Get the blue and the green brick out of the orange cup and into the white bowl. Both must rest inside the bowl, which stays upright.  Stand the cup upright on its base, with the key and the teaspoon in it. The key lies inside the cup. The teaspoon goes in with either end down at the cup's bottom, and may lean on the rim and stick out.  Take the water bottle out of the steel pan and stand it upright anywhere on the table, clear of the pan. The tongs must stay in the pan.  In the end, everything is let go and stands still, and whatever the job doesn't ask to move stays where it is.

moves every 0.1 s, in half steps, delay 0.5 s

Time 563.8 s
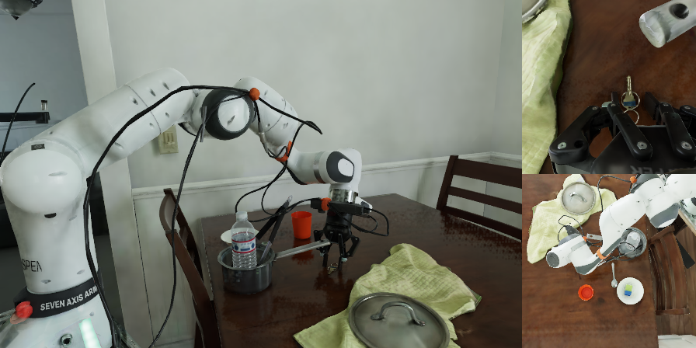C512 R544618459476588460414500552042e472503426

R492504499498500502472
R492504497498500502482
R492504497498500502483
R492504497498500502483
R492504497498500502483
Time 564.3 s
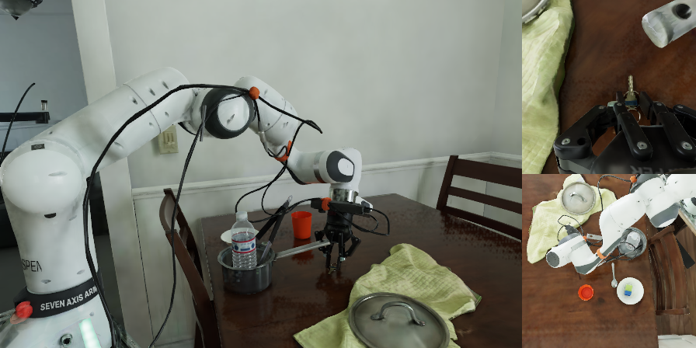C512 R545618459477589460414501551024e472503425

R492504497
R492504497
R490504496
R490504496
R496466510498502502490
R500430522498504502490
R500392536503518494490
R498358550506530489490
R486346557509540483490
R475350555511544482490
R462374556511546482490
R457398560511548482490
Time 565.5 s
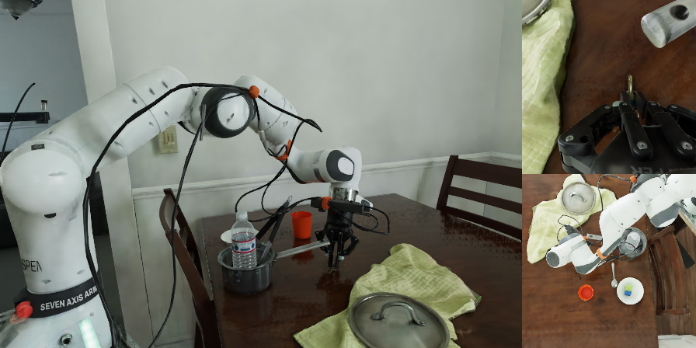C512 R546616459477589461415501552017e471501425

R455428572512548480490
R456450582512548480490
R461466560508534487490
R463476565506532487490
R468480572509536485490
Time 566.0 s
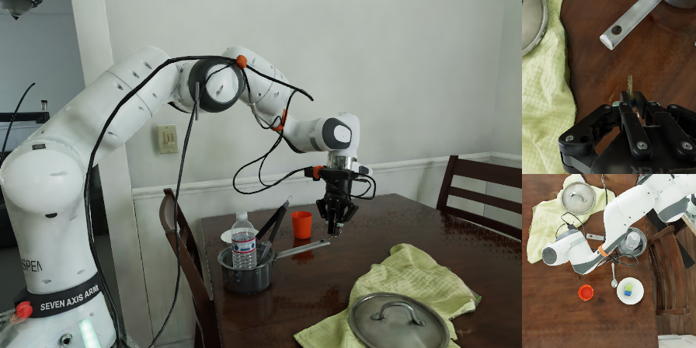C512 R547594470482595473431508572017e467488424

R473480562506530487490
R470480570509532485490
R469476576509536483490
R473476564508530487490
R470474570506532487490
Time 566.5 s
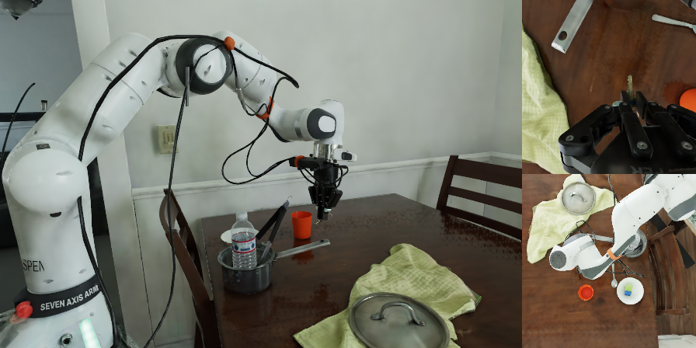C512 R542588483489598483452509587017e461480425

R471474576509536485490
R477476565506530487490
R475474565506530487490
R478472559506528487490
R481470554506526489490
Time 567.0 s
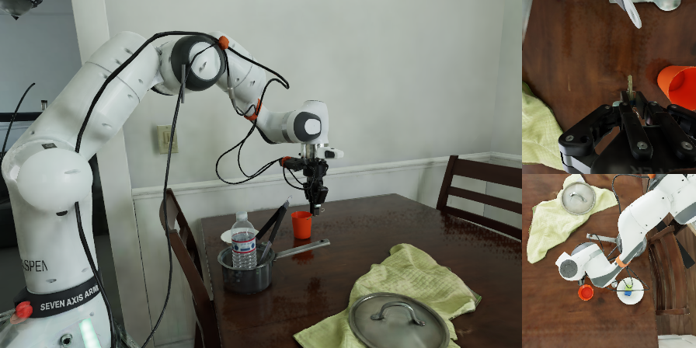C512 R538589497497600491472508596017e456478428

R482470544506522491490
R486478536503518492490
R487484528501516492490
R490488525501512494490
R490492521501510494490
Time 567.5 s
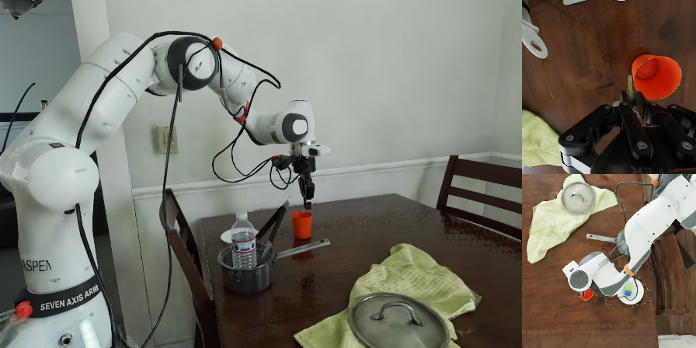C512 R535588509506600496492505600017e452478432

R492492521501510496490
R495494519499508496490
R494494521499508496490
R497494520499506496490
R497496516
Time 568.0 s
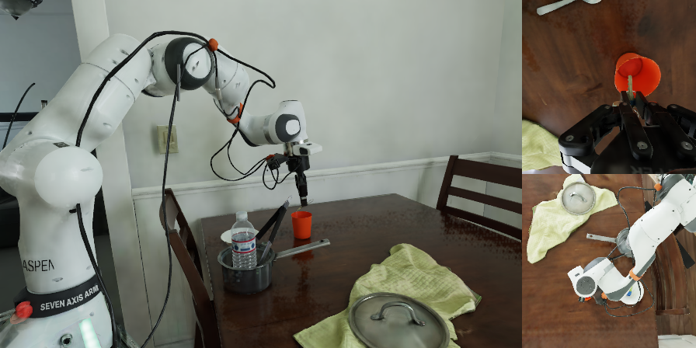C512 R533587516511599499503501600017e449478434

R500494512
R503494509
R503492509
R503492509
R503492509
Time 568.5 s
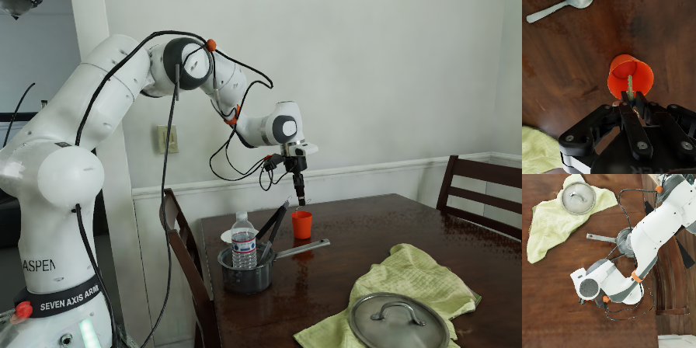C512 R531588518513599500509499600017e448478435

R503494509
R503496507
hold
hold
hold
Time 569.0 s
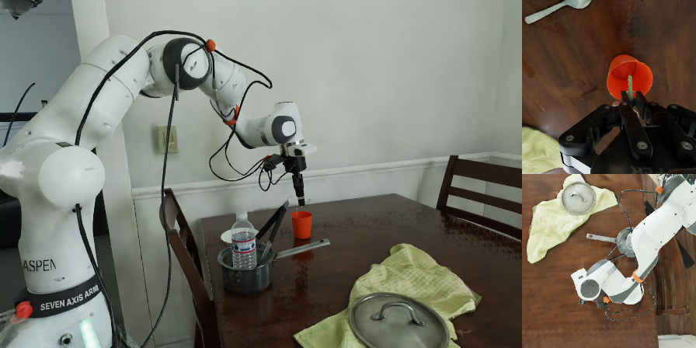C512 R531588519514599500509499600017e448478436

hold
hold
hold
hold
hold
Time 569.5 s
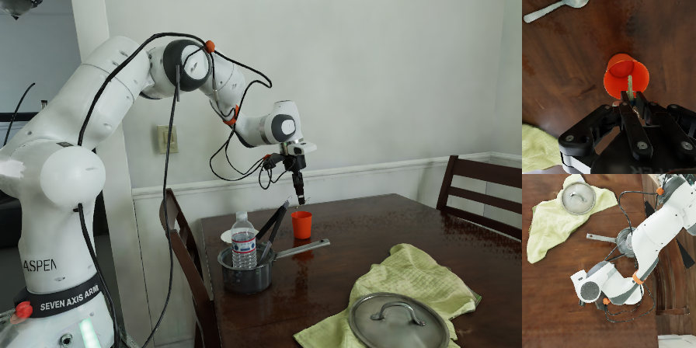C512 R532587520514599499509500600017e447479437

R498524500
R498546500
R498552500
R501556504
R505550509
R504544511
R506536511
R506528511
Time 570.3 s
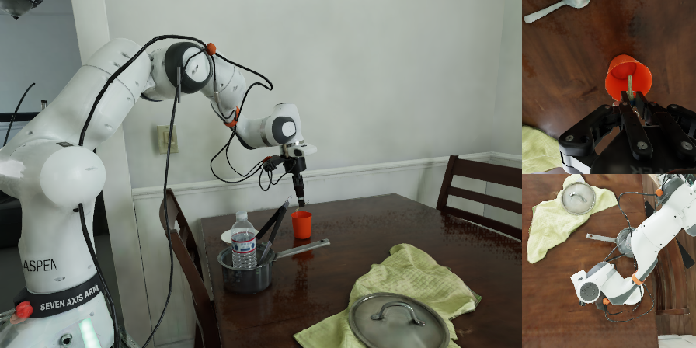C512 R531591519513599497509502600017e448481438

R506522513
R506520511
R504520511
R504522511
R504520511
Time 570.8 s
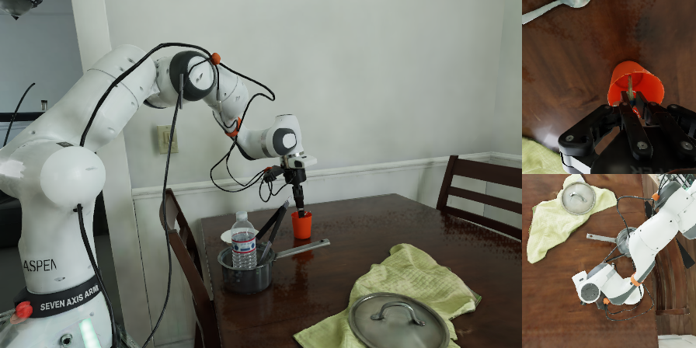C512 R531599518513599496509503600017e449484439

R504514511505500497514
R504508511505500497510
R504504511505500497510
R504502511
R504502511
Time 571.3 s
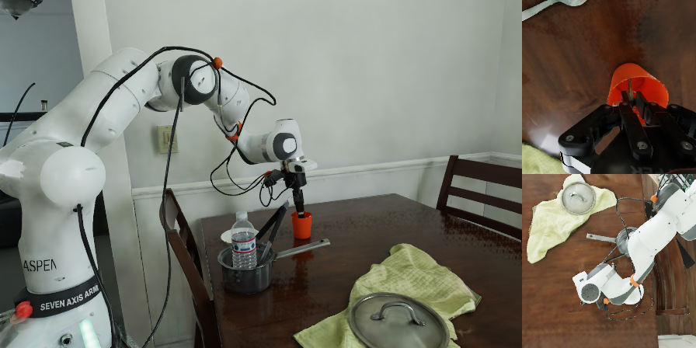C512 R531602518513599496509503600017e450486440

R503502509
R499502504
hold
hold
hold
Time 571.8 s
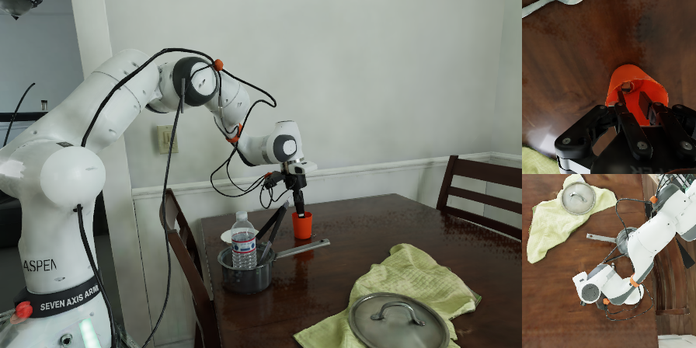C512 R532603519513599497509502600027e450487440

hold
hold
hold
hold
hold
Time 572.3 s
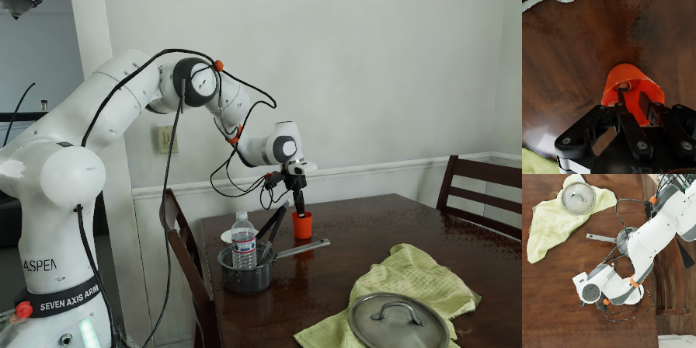C512 R532604520514599498509501600027e450487440

R498474498
R498448498
R498412498
R495380495
R477390480496516501500
R461410465494530501500
R447454452492542499500
R438490445490548498500
R435512442488552498500
R437516441489552496500
R441514443490554496500
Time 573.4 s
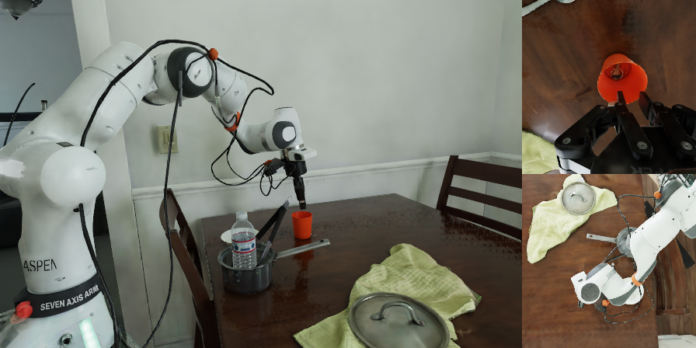C512 R533590521516599500513498599027e448482438

R443508444491554494500
R443504444491554494500
R443502444490554496500
R441502443492554497500
R441504443492554497500
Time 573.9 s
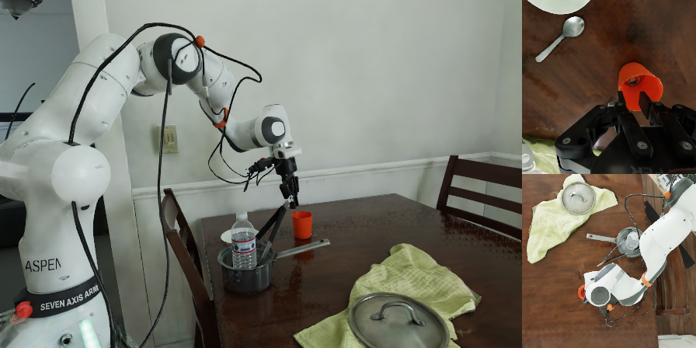C512 R524590515517598491543501591027e441476439

R441504443492554497500
R440504445492554497500
R438504449492554497500
R437504451492554497500
R438518447494554499500
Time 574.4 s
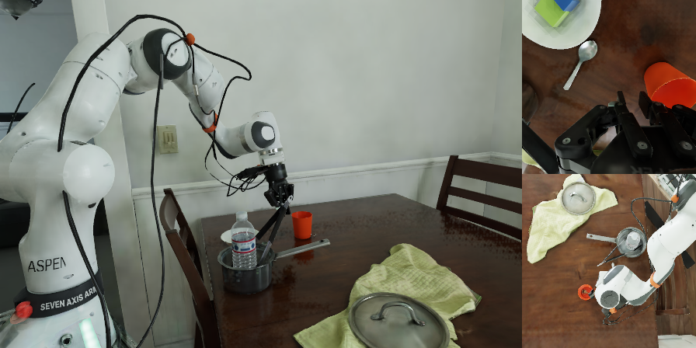C512 R515594508517597481571502571027e435474440

R442530448496552499500
R455524456498538502500
R472528465497524504500
R484530475499514504500
R493534483501508504500
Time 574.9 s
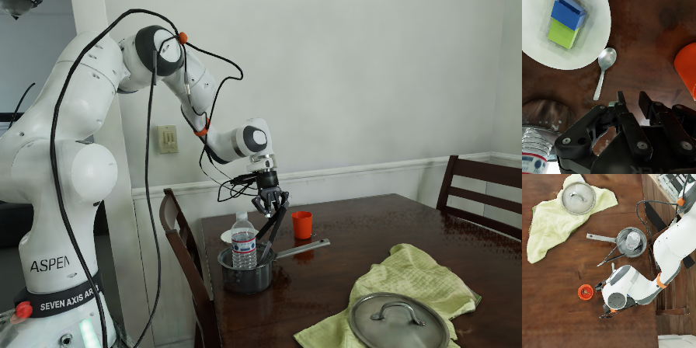C512 R506598500514595472590499544027e431472441

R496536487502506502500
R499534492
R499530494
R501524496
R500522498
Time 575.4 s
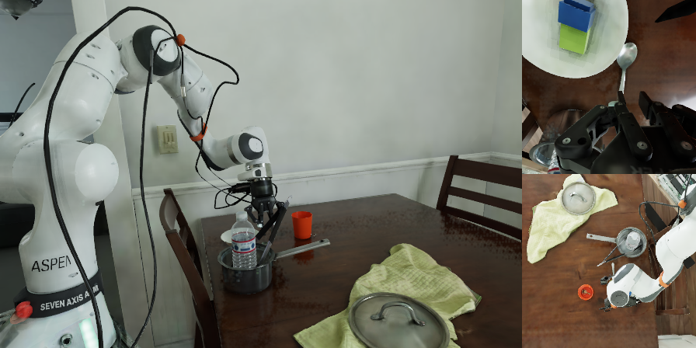C512 R500604493510594467596499526027e429473442

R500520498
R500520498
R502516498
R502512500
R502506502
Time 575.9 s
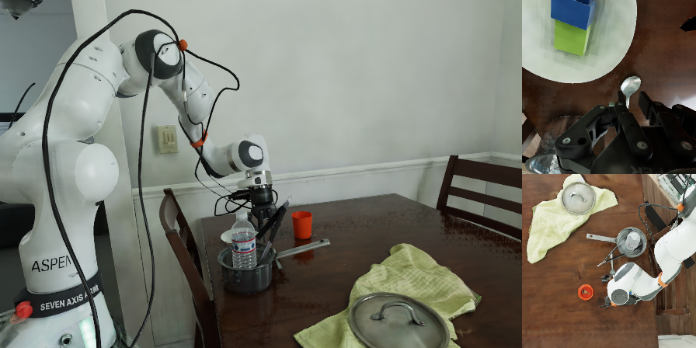C512 R500610491510594467597499525027e429475443

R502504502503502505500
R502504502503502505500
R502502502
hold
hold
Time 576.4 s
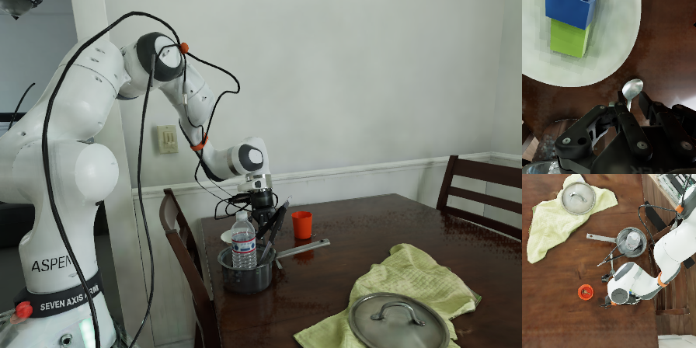C512 R500612490510594467597499525027e430476444

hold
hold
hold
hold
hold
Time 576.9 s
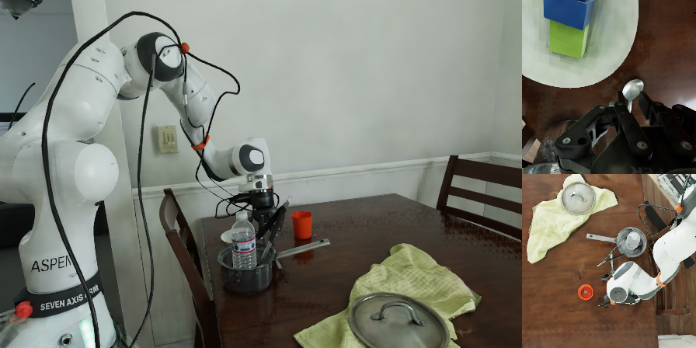C512 R500612490508594468597500524027e430476444

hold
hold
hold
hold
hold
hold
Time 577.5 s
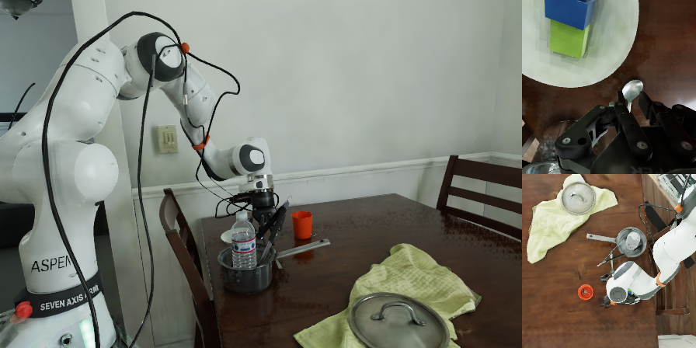C512 R500612490508594468597500525027e430476444

R504502487489502496500
R511504471477502494500
R517504460467502490500
R522504455462500487500
R519502469470500487500
R517504474474500487500
R516504476478500488500
R516502476480500488500
R516500478484502489500
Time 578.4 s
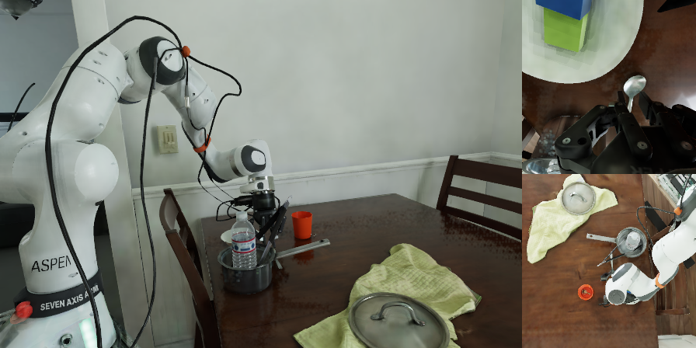C512 R501613487507591460597503524027e430478446

R513500482488502490500
R511502484491500492500
R509502485491500492500
R509504485493500493500
R507504485493500493500
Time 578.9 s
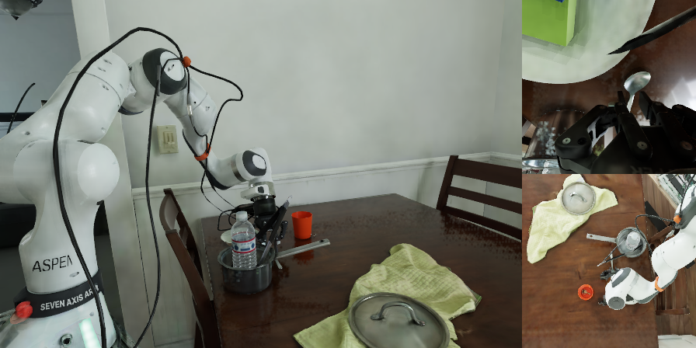C512 R503616483510586450597503525027e430484449

R507504485493500493500
R506504487493500493500
R506504487493500493500
R506504487493500493500
R504504489495500495500
R504502489495502495500
R504502489495502495500
R502502490
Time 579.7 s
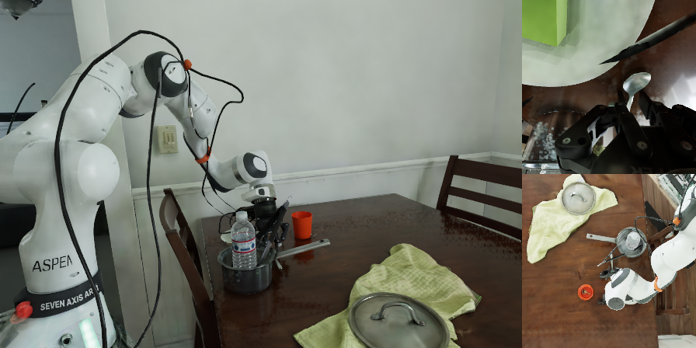C512 R503617482511585448597502524027e430486450

R501502494
hold
hold
hold
hold
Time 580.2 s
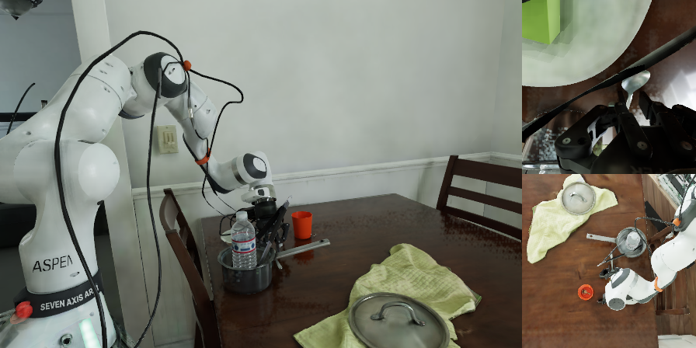C512 R504617480513583446597500524027e429486451

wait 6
R498504500500500500473
R498504500500500500473
R500504500502500500476
R502504502502500500486
R501504504502500500489
R501504504502500500489
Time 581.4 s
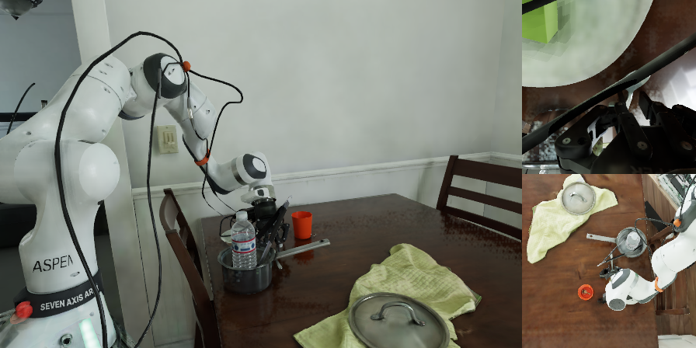C512 R504617480514582445597500524026e429487451

R501504504502500500489
R501504504
R501504504
R501504504
R501504504
R499476528
R497450552
R495422576
R491400592
R490386598504500503490
R488382597505500505490
R490378594513496508490
